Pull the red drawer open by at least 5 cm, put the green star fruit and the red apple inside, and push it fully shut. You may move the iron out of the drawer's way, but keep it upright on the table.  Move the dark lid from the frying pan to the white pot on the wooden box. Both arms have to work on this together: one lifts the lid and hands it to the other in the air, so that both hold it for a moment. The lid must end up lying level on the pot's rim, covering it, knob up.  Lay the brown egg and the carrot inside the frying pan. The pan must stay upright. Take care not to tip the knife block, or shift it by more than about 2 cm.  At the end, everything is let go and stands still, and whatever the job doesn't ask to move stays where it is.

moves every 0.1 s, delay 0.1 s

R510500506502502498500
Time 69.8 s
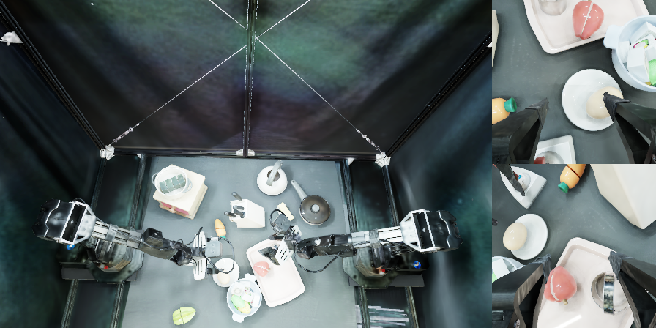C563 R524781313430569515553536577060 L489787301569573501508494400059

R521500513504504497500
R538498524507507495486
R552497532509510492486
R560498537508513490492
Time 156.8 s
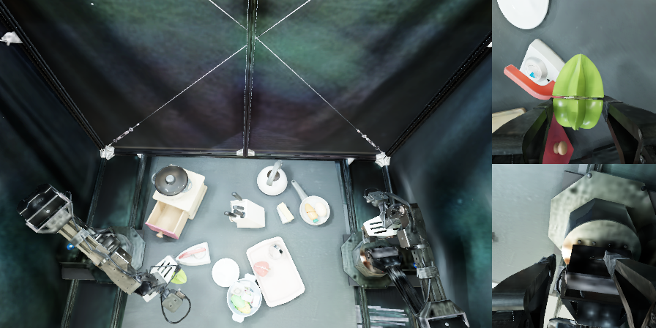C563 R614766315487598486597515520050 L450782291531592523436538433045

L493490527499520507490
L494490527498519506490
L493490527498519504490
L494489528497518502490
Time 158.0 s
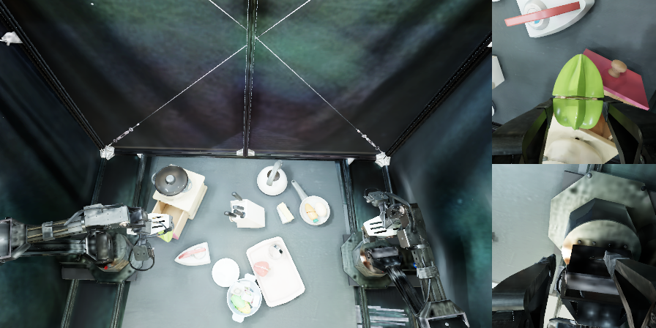C563 R614766315487598486597515520050 L441771325533594508406533496046

L498488529505515494490
L499486530506515494490
L502487524505511494490
L503489517504508495490
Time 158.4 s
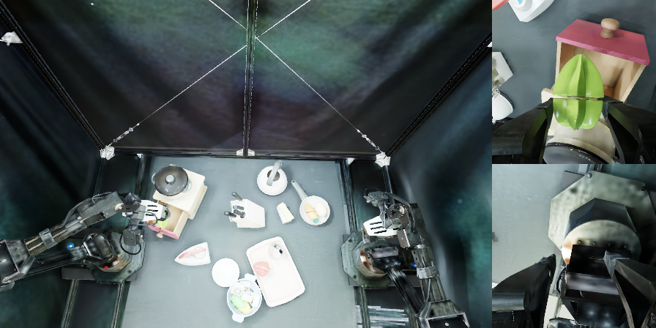C563 R614766315487598486597515520050 L437769336538592509408536518046

L506493508501505497490
L506494504
L507495502
L506495501
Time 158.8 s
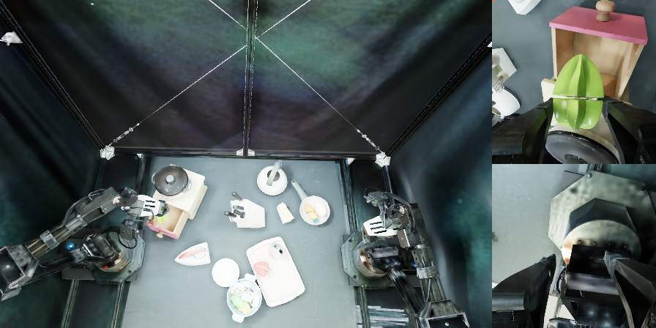C563 R614766315487598486597515520050 L437767339540591509410537523046

L506495501
L506495501
L505497501
L503498500
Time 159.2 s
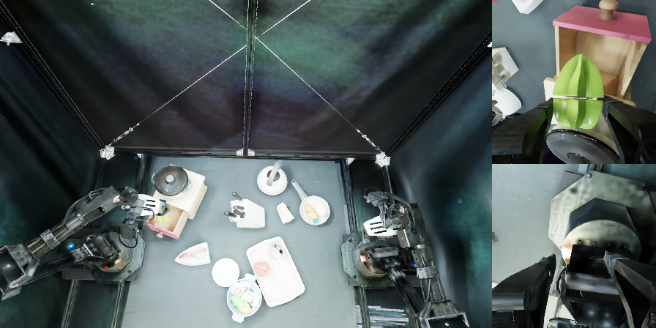C563 R614766315487598486597515520050 L437767339541591509411538523046

L502499500
L502499500
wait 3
L501508499
L501516498
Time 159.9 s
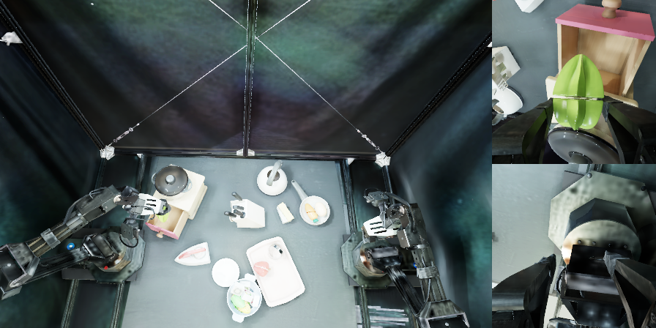C563 R614766315487598486597515520050 L438766339542591509411539524046

L501529496
L500539495
L500543496
L499543497
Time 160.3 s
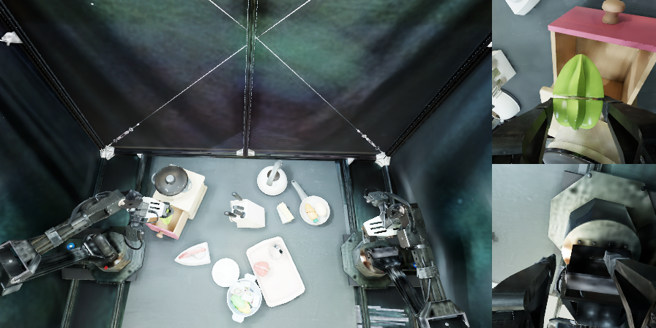C563 R614766315487598486597515520050 L440775339542590509411539524046

L501536500
L503529503
L504521504
L504517504
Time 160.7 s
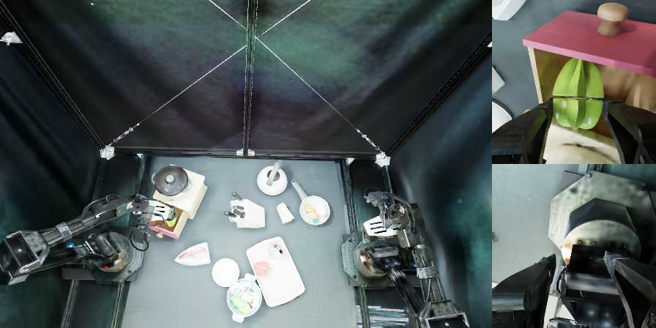C563 R614766315487598486597515520050 L441786341542590509411539524046

L501511501
L498507498
L496505497
L496505497
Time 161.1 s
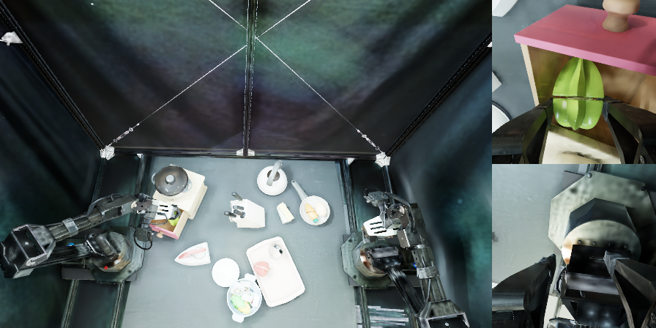C563 R614766315487598486597515520050 L443788342542590509411539524046

L496504497
L496504497
L496503497499499501514
L498502499500499500510
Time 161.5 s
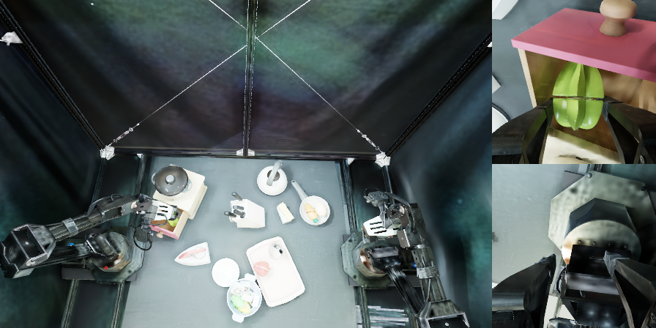C563 R614766315487598486597515520050 L442789341541591508411539524047

L499501499500500500506
hold
hold
hold
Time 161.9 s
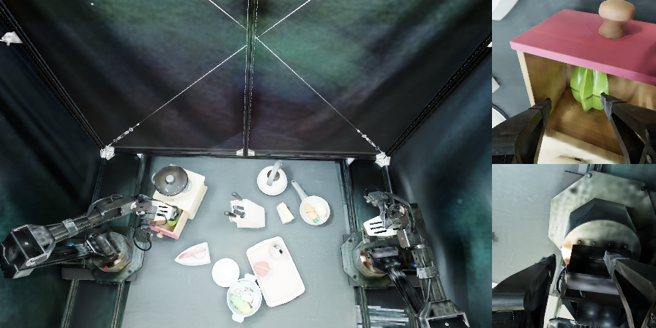C563 R614766316487598486597515520050 L442789341542591509411539524053

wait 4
L496494497
L494487495
L492472494
L492460495
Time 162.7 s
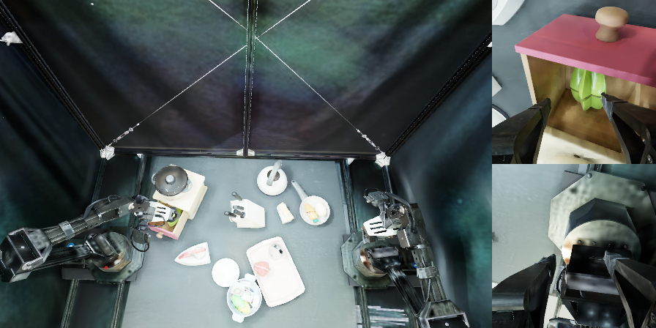C563 R614766316487598486597515520050 L440787339541591507411538524054

L503455495498498502506
L514456494494497504506
L534471485489493510500
L548486478485489515500
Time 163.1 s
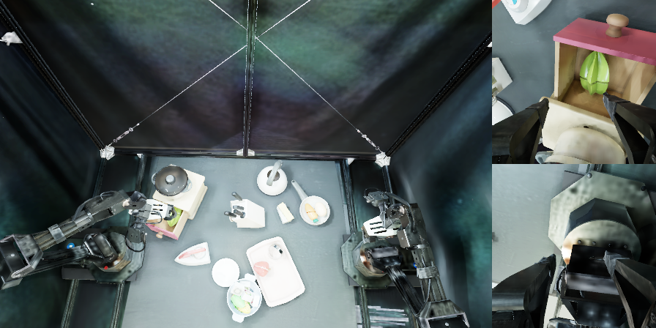C563 R614766316487598486597515520050 L442774336537593503408536516059

L559497472486485518500
L561500472489481518500
L564501471494476516500
L565502471497472515500
